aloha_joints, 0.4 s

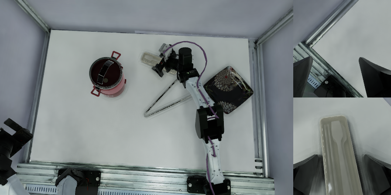R joints 14 156 123 0 -42 -23, 608 -36 19, 43 81 -40, 88 -47 0, 89. L joints 46 61 72 -62 1 0, 171 487 256, 45 45 -77, 72 -70 1, 89. Camera 197 -1 1009, 21 1 -98, 6 -100 0
[0.805, 1.067, 1.260, -1.089, 0.014, 0.007, 0.98, 0.253, 2.731, 2.142, 0.000, -0.737, -0.405, 0.99]

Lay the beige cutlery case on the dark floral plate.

[0.805, 1.067, 1.260, -1.089, 0.014, 0.007, 1.00, 0.253, 2.731, 2.140, 0.004, -0.738, -0.405, 0.55]
